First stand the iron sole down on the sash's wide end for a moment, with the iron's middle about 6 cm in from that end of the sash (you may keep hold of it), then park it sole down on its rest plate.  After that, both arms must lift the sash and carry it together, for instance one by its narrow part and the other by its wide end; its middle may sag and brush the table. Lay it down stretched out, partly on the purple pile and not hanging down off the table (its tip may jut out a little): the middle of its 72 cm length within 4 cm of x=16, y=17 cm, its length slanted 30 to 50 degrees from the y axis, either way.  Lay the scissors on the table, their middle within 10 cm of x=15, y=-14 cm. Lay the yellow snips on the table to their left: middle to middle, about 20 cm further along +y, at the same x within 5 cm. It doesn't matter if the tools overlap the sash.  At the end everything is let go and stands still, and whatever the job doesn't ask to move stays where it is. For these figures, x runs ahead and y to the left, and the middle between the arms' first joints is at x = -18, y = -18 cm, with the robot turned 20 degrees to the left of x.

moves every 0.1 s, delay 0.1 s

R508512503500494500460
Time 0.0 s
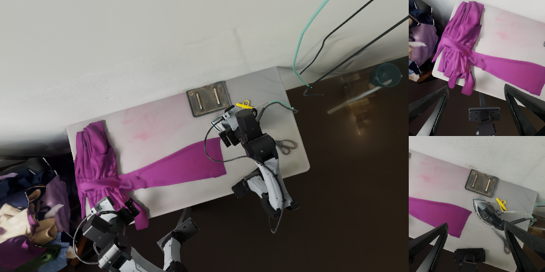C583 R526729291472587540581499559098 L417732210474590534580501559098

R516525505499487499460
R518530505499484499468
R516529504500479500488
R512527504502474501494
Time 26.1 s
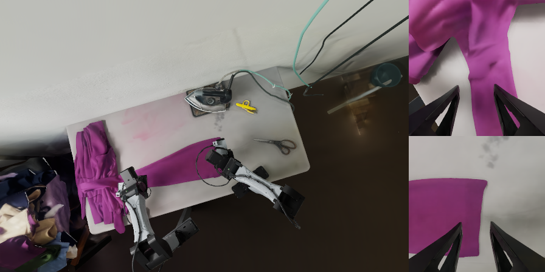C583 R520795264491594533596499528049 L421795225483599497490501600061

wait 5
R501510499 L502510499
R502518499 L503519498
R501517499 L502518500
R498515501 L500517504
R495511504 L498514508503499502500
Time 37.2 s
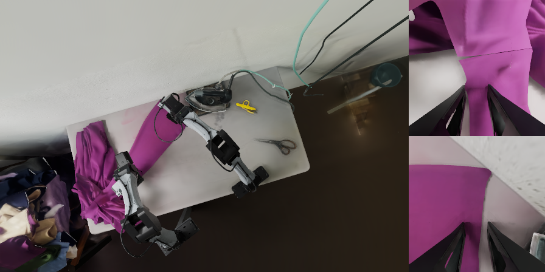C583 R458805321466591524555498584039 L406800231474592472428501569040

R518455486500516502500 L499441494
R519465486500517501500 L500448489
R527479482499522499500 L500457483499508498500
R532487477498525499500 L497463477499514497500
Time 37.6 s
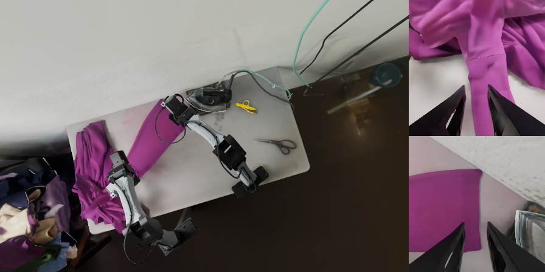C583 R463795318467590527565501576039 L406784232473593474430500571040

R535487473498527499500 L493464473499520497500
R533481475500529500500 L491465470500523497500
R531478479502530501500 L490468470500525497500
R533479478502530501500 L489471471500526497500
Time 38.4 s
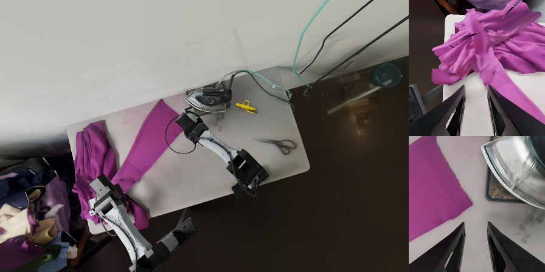C583 R485793301487593533594501534039 L400763215468594486463501593040

R544488479500531498500 L500499500500508499500
R545489480500531497500 L499501502501504499500
R547491480500531497516 L499501502
R549491482500530497516 L499501502
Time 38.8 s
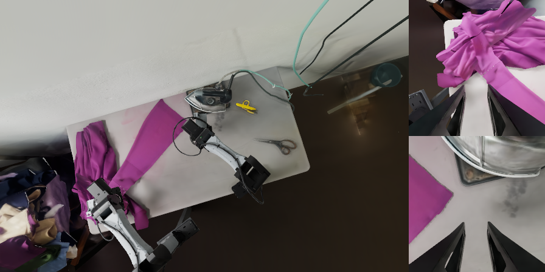C583 R497792294497594534600501506043 L400761214468594488472503596040

R550492484500530498509 L498500501
R550492485500530499500
R552493488500531500500 L498499500
R552493488500531500500 L498499501
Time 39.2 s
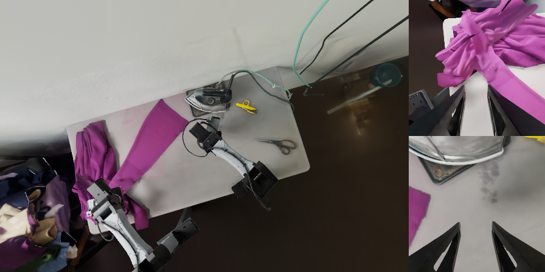C583 R509791289505595531598502479055 L401762214470595488473503596040

R552494489500530499500
R551495490500530499500 L499498501
R552496490499529499500
R553496490499529499500
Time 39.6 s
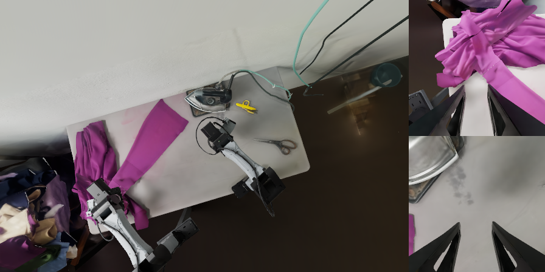C583 R523791287511595528587504451055 L400762214469594489473503596040

R553496490498528499500
R551497490498527499500
R550498489497527500500
R549499487497526500500
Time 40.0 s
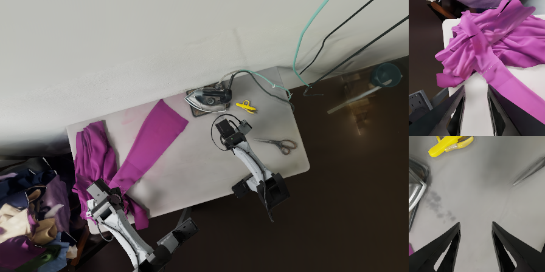C583 R539791287517596523568505427055 L400761214469594489473502596040

R548499486496526501500
R547499486496525501500
R546499486496525501500
R544499486496525501500
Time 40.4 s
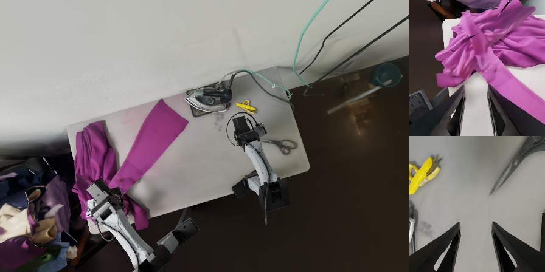C583 R555791285520597516544505410055 L400761214469594489473502596040

R543499486496524502500
R543499485496524502500
R543499485495524502500
R541500486495524502500
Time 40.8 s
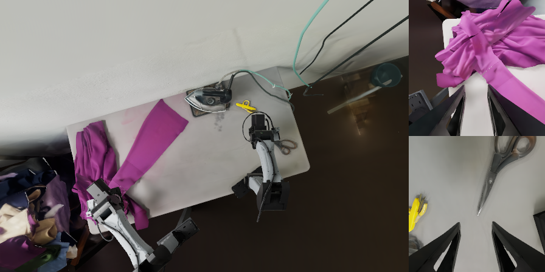C583 R570792284521597509516505401055 L400761214469594489473502596040

R526499490495515502500
R523497494497514502500
R522495496498513501500
R524495495497514501500
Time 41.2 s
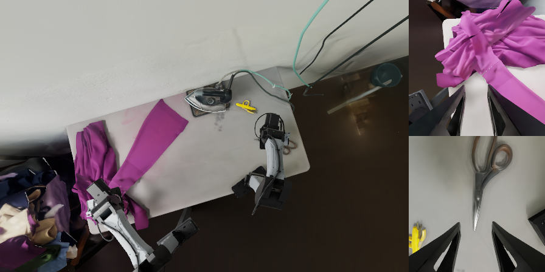C583 R580793281520598502496503400055 L400761214469594489472502596040

R518495495497510501500
R513495495497508501500
R511495495497508501500
R512495494497508501500
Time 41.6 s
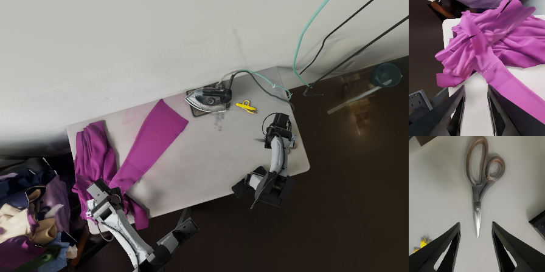C583 R587793281519598499484502401055 L400761214469594489472502596040

R511495494497508501500
R509495494497507501500
R508495495497506501500
R508496495497506501500
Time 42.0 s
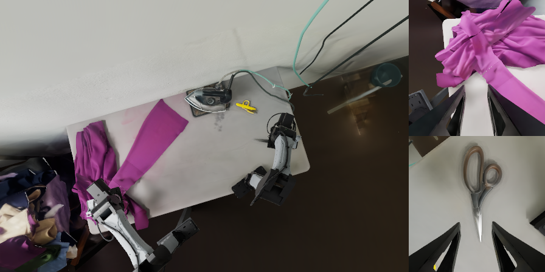C583 R591793281518598498477502403055 L400761214469594489472502596040

R508496494497506501500
R505495495497505500500
R503495495497503500500
R500494496497502500500
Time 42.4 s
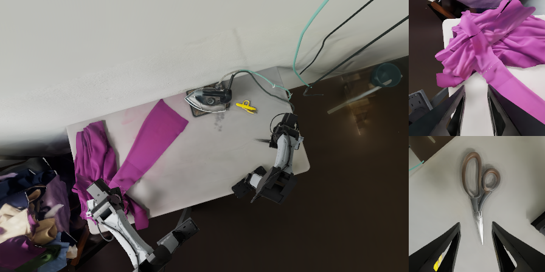C583 R593794280517598497473501404055 L400761214469594489472502596040

R500495495497501500500
R500495495497501500500
R500495495497501500500
R500496495
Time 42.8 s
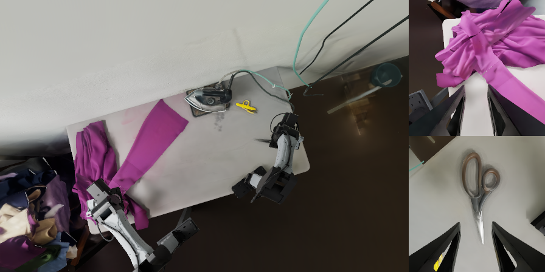C583 R593793280517599496473501404055 L400761214469594489472502596040

R500497496
R501499496
R501499498
hold
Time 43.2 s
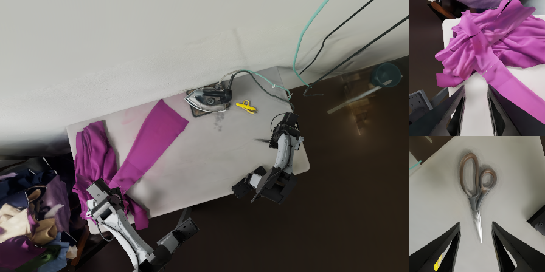C583 R592792279516599494472499404055 L400761214469594489472502596040

R502500500
hold
hold
hold
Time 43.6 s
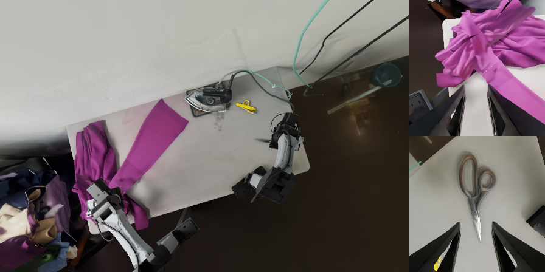C583 R592792279517598494472499404055 L400761214469594489472502596040

hold
R505512498
R508521495
R509527493
R505528494
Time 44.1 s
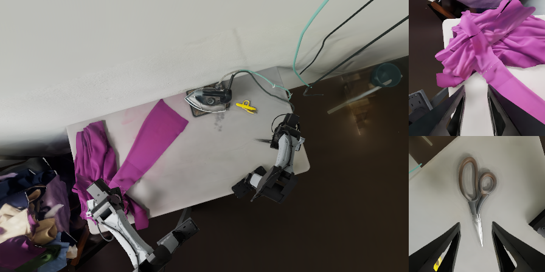C583 R595796277516598493469498405055 L400761214469594489472502596040

R503524499
R502520502
R501517501
R501512501
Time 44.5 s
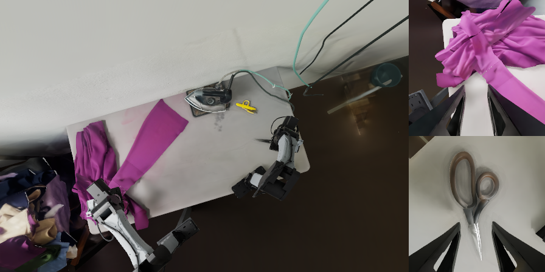C583 R595802277517598493470498405055 L400761214469594489472502596040

R500511499
R499512498
R498512497
R498512497
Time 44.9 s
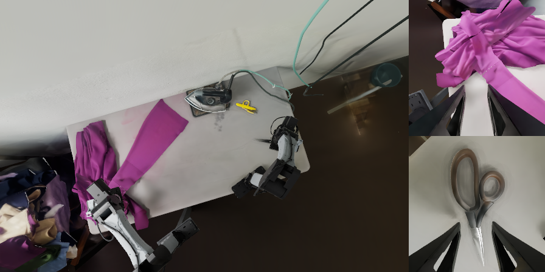C583 R596804278517598494470500405055 L400761214469594489472502596040

R498512497
R498511497
R498509496
R498506497
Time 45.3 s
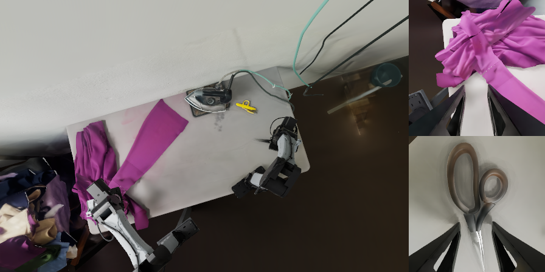C583 R596806278517598494470500405055 L400761214469594489472502596040

R498505497
R498505496
R497505496499499501494
R497505496499499501494
